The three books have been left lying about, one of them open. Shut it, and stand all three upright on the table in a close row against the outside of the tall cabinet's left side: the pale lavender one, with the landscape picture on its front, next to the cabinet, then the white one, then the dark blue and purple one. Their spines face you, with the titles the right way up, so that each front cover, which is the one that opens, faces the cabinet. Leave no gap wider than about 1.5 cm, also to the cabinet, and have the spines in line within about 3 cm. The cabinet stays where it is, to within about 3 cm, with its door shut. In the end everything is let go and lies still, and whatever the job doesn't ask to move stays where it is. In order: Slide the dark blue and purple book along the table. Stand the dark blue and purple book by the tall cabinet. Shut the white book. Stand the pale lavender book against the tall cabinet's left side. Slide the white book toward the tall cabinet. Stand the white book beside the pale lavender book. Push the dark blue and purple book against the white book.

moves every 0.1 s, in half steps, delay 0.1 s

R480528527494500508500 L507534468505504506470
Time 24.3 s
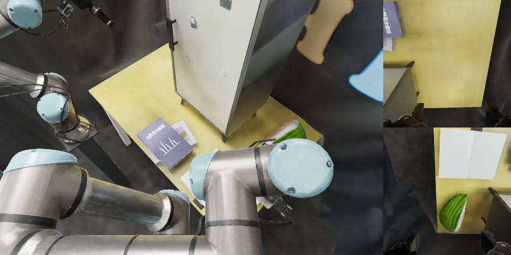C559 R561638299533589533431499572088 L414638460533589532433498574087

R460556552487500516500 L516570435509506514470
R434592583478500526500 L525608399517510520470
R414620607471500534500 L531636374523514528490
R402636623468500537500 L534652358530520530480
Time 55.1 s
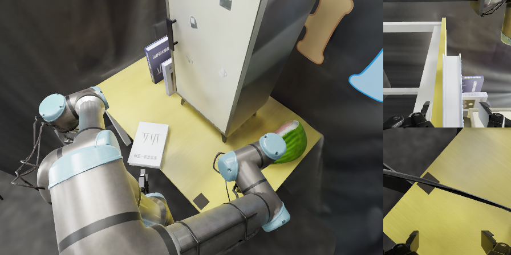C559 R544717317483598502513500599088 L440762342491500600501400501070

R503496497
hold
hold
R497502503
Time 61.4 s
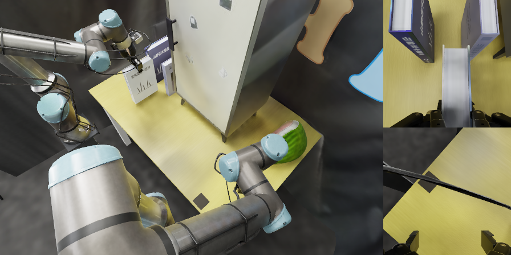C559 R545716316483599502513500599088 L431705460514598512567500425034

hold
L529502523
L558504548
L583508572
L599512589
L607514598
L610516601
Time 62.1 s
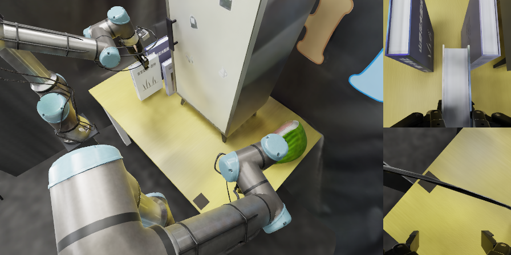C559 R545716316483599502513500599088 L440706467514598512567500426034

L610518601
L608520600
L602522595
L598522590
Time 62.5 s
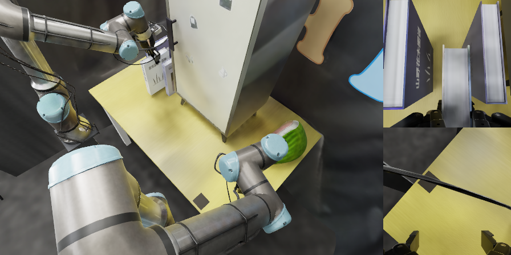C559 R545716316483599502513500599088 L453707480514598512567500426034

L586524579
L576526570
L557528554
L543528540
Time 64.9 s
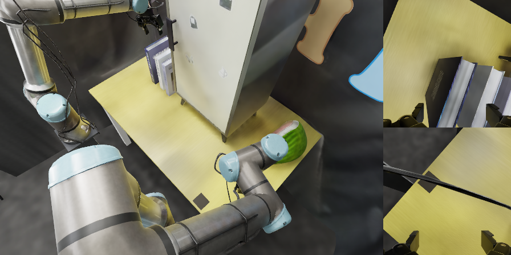C559 R545716316483599502513500599088 L448692513523596485588473462087

L424640571426424499500
L445666550426426501500
L473688527424428505500
L492704509423430507500
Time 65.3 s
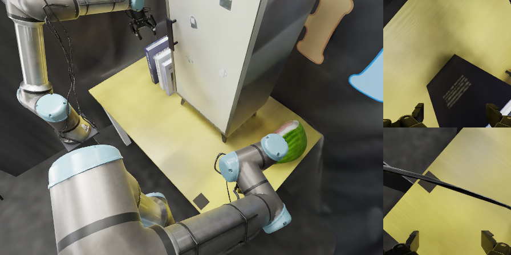C559 R545716316483599502513500599088 L438708522532588465594466501087

L512712493421432508500
L523716481420432509500
L535712471418434511500
L543706464418434511500
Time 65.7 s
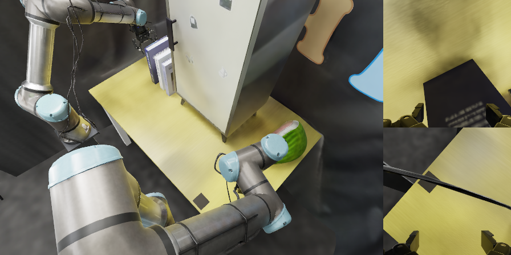C559 R545716316483599502513500599088 L438733522542575449590476537087

L545680457430446509500
L547656453444456507500
L535608464463470505500
L525568474477482503500
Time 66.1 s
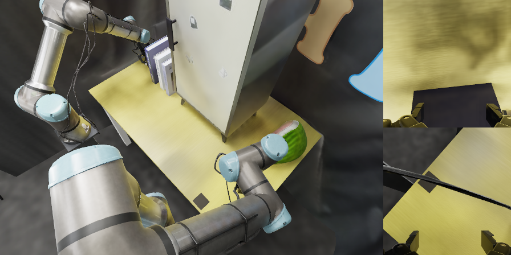C559 R545716316483599502513500599088 L444755518553560440578494562087

L514538483487490503500
L508518491493496501500
L505510493
L503504495
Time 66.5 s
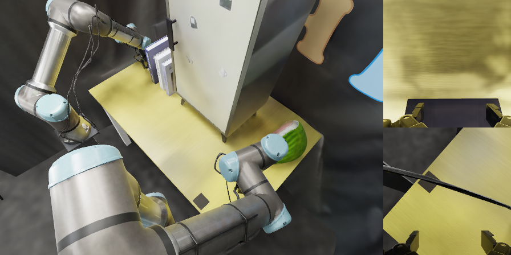C559 R545716316483599502513500599088 L446762516556556439574500567087

L502502496
hold
hold
hold
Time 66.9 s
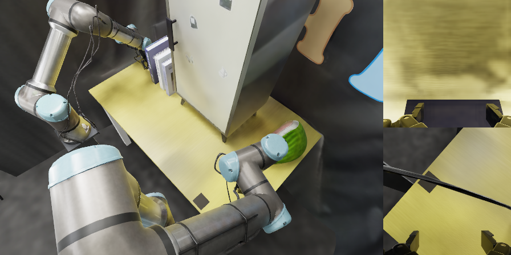C559 R545716316483599502513500599088 L446762515556556438574500567087

hold
L511508488
L522518477
L533518468
L538516461
L539510460
L539506460
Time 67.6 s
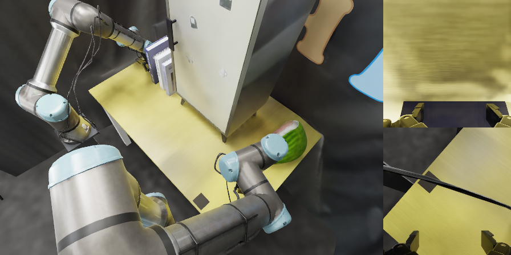C559 R545716316483599502513500599088 L449764511555556438574500567087

L539502460
L539498463
L539496460
L538496461
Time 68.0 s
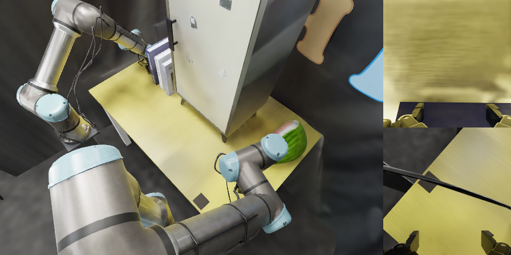C559 R545716316483599502513500599088 L454765506555556438574500567088

L538496461
L538496461
L538496461
L538496461
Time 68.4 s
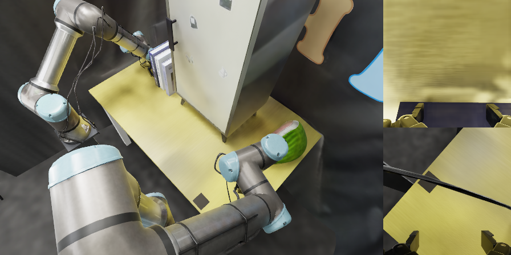C559 R545716316483599502513500599088 L458765501555556438574500567088

L539496460
L539496460
L541496461
L541496461
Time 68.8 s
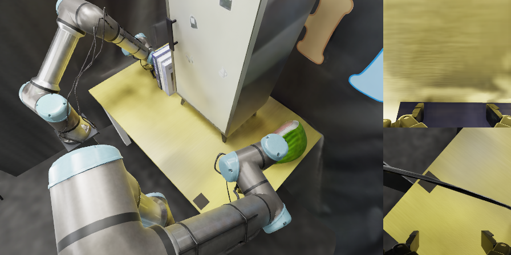C559 R545716316483599502513500599088 L463765496555556438574500567088

L541496461
L539496460
L539496460
L539496460
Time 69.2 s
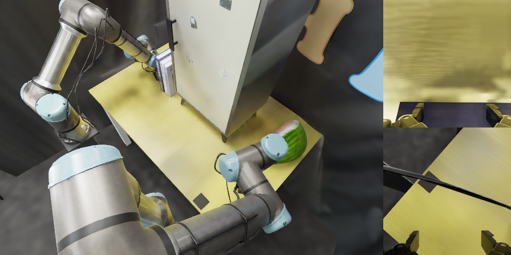C559 R545716316483599502513500599088 L467765492555556438574500567088

L539496460
L539496460
L539496460
L539496460
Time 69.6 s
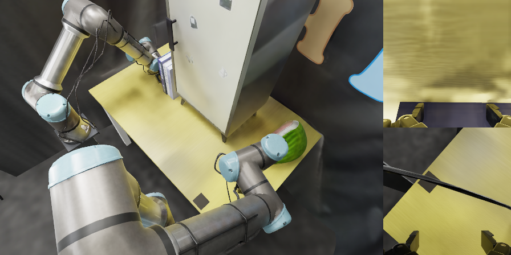C559 R545716316483599502513500599088 L472765487555556438574500567088

L539496460
L539496460
L530496470
L522496479
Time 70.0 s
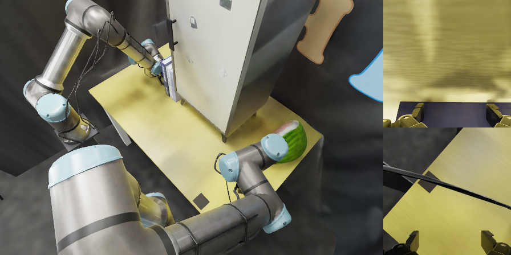C559 R545716316483599502513500599088 L476765482555556438574500567088

L495486507
L474476532
L454452545507496499500
L443428557513490497500
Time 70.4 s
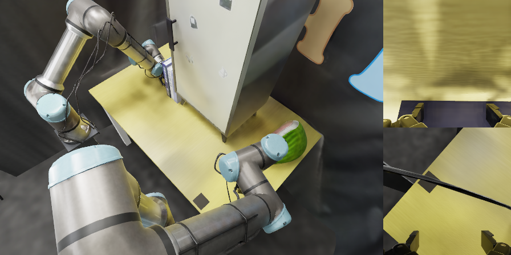C559 R545716316483599502513500599088 L476764481555556438574500567088

L422396541529478494500
L406368521543468493500
L391348499555458488500
L381334484561450486500
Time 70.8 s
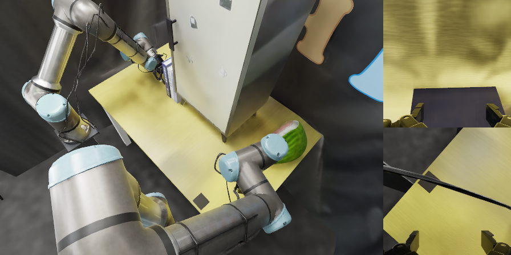C559 R545716316483599502513500599088 L468753486560561448569492572088

L376326475562444480500
L373320472562438478500
L386334472553442477500
L397348473543446477500
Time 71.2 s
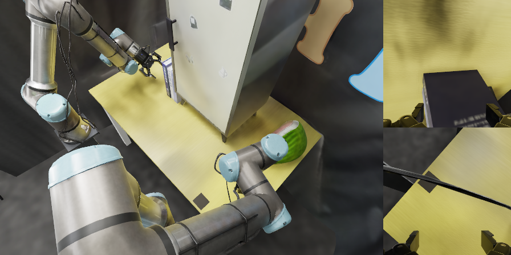C559 R545716316483599502513500599088 L454734483572566479551469580088

L427390480530462483500
L453426487518476488500
L474458493509486492500
L487476497505492496500
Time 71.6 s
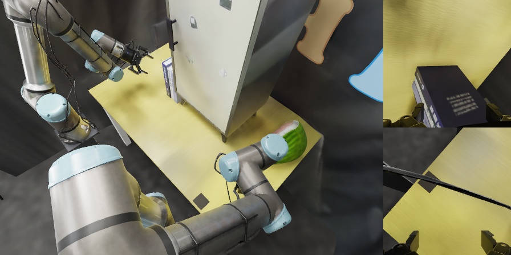C559 R545716316483599502513500599088 L444720481579562502534454582087

L494488499
L497492500
L500496500
hold
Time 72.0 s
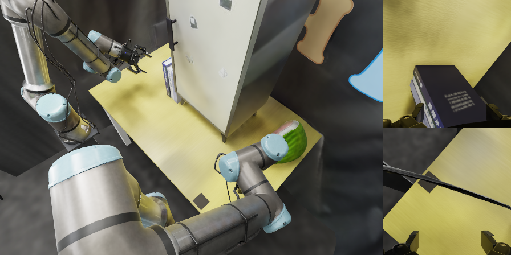C559 R545716316483599502513500599088 L442717480579561505531452582087

hold
hold
hold
hold
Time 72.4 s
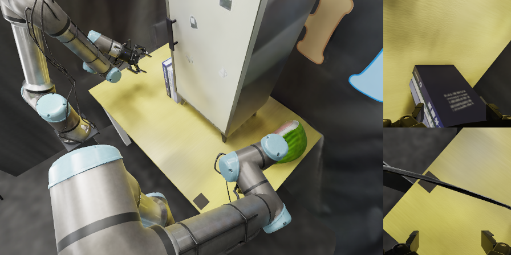C559 R545716316483599502513500599088 L443717480579561505531452582087

hold
hold
hold
hold
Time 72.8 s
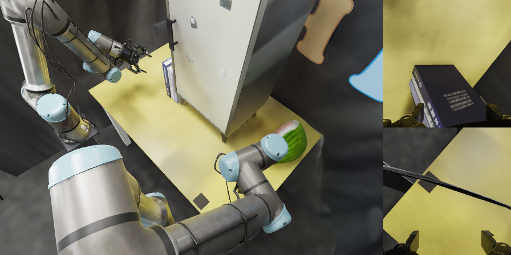C559 R545716316483599502513500599088 L443717480579561505531452582087

hold
hold
hold
hold
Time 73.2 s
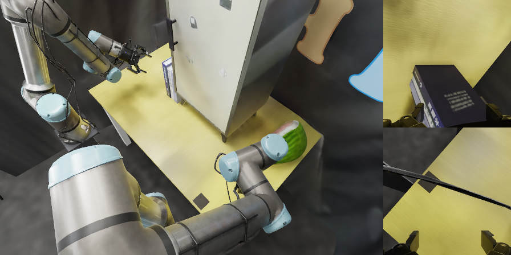C559 R545716316483599502513500599088 L443717480579561505531452582087

hold
hold
hold
hold
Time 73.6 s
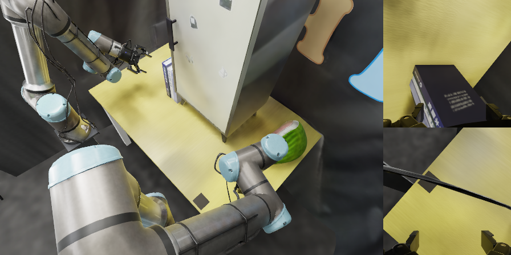C559 R545716316483599502513500599088 L443717480579561505531452582087

done
